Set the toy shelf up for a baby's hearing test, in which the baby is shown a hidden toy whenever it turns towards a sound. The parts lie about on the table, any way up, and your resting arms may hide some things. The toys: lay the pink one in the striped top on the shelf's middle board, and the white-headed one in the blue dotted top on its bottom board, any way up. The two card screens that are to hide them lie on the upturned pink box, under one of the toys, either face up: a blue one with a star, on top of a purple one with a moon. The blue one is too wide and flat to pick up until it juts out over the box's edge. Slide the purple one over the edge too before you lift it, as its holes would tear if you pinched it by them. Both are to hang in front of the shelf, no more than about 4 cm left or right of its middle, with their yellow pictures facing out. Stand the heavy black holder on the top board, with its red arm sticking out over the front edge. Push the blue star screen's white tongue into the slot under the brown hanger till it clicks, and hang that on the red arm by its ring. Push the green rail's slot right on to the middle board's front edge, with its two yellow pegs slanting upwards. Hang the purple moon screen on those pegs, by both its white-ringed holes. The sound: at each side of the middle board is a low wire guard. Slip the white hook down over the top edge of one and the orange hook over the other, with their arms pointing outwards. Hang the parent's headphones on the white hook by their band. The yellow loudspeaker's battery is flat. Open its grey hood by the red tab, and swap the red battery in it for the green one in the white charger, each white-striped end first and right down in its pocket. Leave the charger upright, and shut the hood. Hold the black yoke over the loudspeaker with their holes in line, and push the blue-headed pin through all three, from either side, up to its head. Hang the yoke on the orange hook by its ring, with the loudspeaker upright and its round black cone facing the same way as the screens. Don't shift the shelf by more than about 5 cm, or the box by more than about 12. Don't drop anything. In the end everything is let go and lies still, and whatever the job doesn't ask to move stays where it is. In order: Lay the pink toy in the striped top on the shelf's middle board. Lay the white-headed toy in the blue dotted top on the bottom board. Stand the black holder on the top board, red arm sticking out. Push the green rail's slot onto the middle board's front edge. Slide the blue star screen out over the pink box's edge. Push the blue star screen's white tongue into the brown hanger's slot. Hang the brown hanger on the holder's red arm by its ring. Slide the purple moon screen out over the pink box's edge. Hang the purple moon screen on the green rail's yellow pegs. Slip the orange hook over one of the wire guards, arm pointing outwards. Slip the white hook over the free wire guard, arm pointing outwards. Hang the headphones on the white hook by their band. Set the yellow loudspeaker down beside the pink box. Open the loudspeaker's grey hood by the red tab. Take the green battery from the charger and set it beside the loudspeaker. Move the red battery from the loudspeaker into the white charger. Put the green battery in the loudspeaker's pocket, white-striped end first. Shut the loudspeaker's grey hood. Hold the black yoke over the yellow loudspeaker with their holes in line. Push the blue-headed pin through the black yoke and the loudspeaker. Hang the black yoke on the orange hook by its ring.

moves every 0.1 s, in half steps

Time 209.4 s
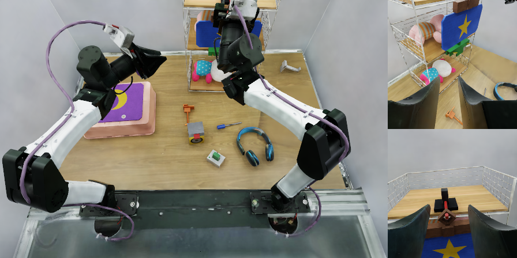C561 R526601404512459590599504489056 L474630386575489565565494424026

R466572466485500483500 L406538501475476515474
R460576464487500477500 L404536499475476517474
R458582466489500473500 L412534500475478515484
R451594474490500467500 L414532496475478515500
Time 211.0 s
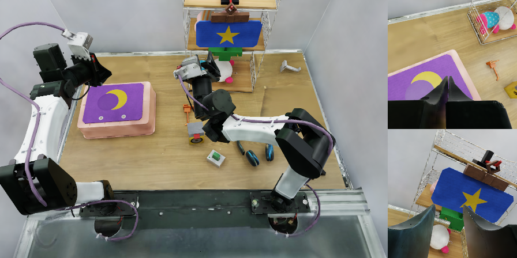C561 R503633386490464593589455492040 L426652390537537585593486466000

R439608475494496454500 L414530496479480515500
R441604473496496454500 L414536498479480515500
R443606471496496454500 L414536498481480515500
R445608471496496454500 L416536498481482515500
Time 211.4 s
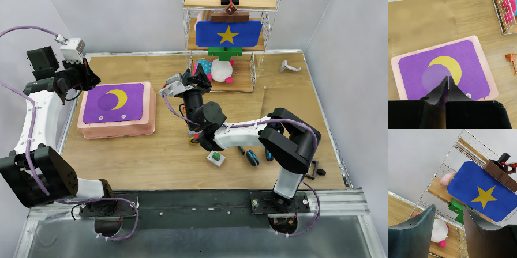C561 R496643382482466592580440494040 L413661390525549583597489478000

R445610471494496454500 L418538498483482515500
R445608469494496454500 L422540500483482515500
R447606469494496454500 L424544500483482513500
R463590476496498464500 L444528499489488511500
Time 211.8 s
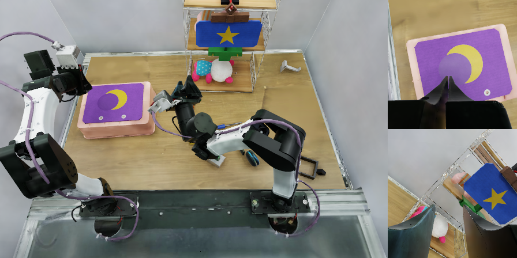C561 R488653378474470592568427496040 L402670390513559580599493489000

R465592478496498462500 L444530499490488510500
R463592476496498462500 L442534501489488511500
R455598472496498460500 L434546501487486511500
R448610467494498456500 L426558504487484511500
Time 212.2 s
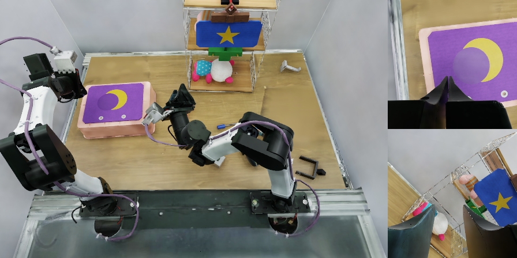C561 R483659375469473591559420496040 L395677390507565576600496495000

R446614467494498454500 L424560506489484513500
R451604470496498456500 L427554510491484514500
R449596470496498458500 L450534508495490512500
R447594469496498458500 L470514507500496508500
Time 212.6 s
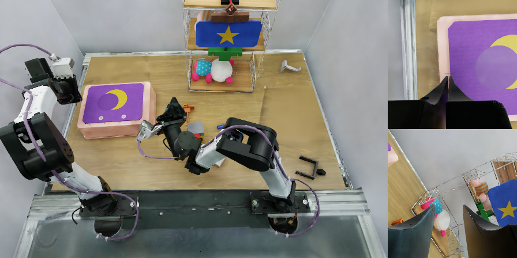C561 R475673370462482591541409499040 L386687390497571570600500504000

R449592472496498460500 L484496505504500506500
R449602470496498454500 L488490505506500504500
R451608470496500452500 L490492504
R455606472496500452500 L492492502
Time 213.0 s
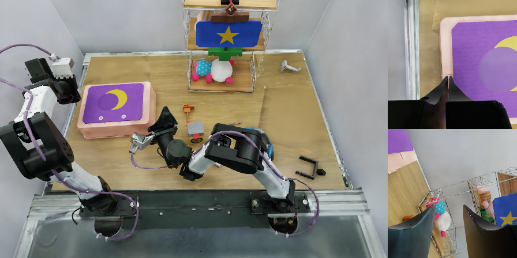C561 R468682365458488590526403499040 L385687391495570571600502505000

R467586478496500462500 L494494502
R475578483496500466500 L496494500
R481570485495500470500 L500494500
R479570485495500472500 L502496500
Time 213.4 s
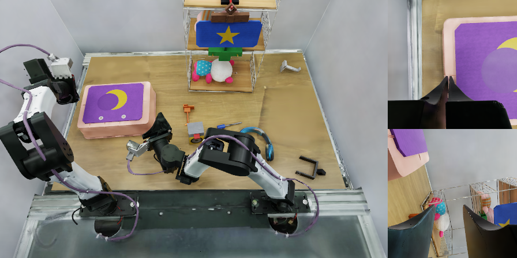C561 R464688363457492590515401499040 L383687391494570571600503505000

R479576483495500472500 L504496500
R483572485495500474500 L504496500
R487568487495500476500 L504494500
R491562488495500476500 L502494500
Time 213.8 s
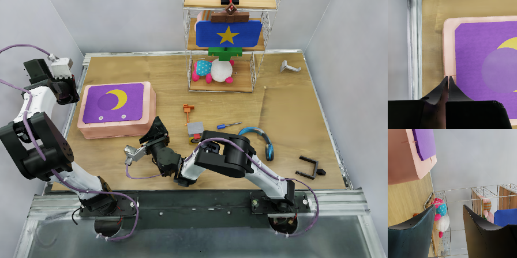C561 R461692361456495589508400499040 L383687391494570571600503505000

R489560487495500478500 L502494500
R489560487495500478500 L502496500
R491560488495500480500 L502496500
R494558490495500482500 L502496500
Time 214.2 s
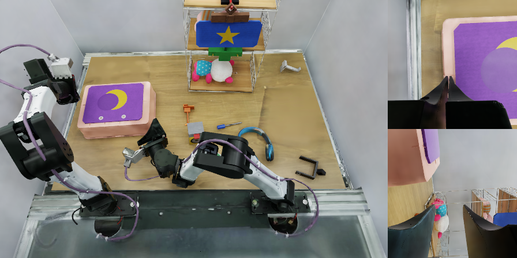C561 R460693360455497589504400499040 L384687391495570572600503504000

R498552492495500484500 L500496500
R500548494497500486500
R500546494497500488500
R500546494497500488500
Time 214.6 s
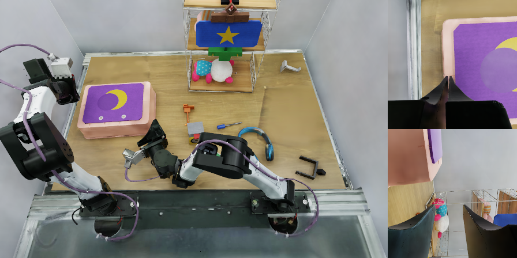C561 R460696360455499589501400500040 L384686391495569572600503504000

R500542494496500490500
R500526496496502494500
R500508498
hold
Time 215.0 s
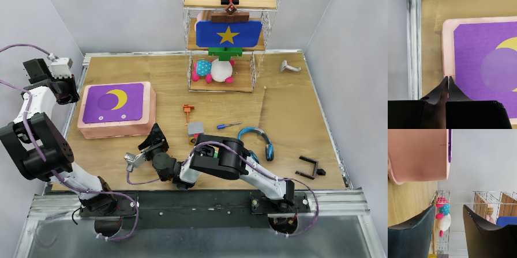C561 R460700359455503589496400501040 L384686391495569572600503504000

R502496502
hold
hold
hold
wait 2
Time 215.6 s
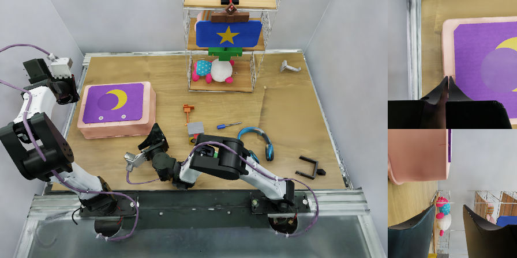C561 R460700359456503590497400501040 L384686391495569572600503504000

hold
hold
hold
L500516502
L500528502
